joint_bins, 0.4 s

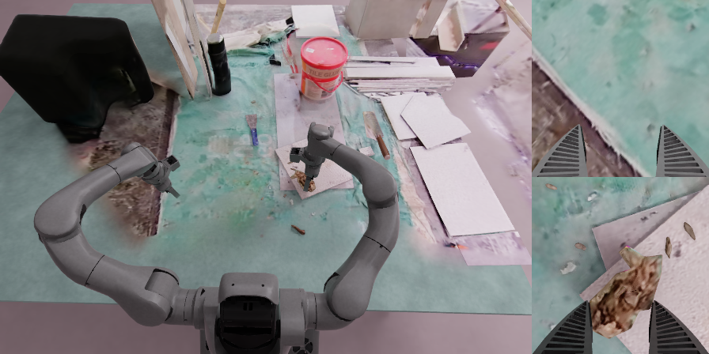R joints 61 -35 -120 -83 42 -54 63, 569 -204 64, 0 0 -100, 97 -26 0, 77. L joints -96 61 154 -109 -82 62 -14, 506 400 92, 25 7 -97, -65 -73 -22, 99. Camera -88 -44 1187, 52 2 -86, 3 -100 -1

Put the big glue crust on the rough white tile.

125 132 117 154 136 136 128 153 128 128 128 128 128 128 128 213
